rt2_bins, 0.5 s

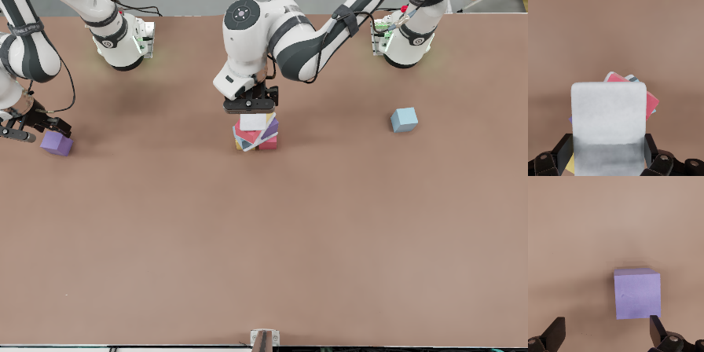R 375 -662 104, -1 -1 -100, -21 -98 1, 86. L 362 -23 214, -1 1 -100, 0 -100 -1, 73. Camera 856 27 1053, -33 -2 -94, 0 100 -2

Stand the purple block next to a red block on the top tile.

0 129 111 121 128 127 132 0 129 127 127 128 127 128 158
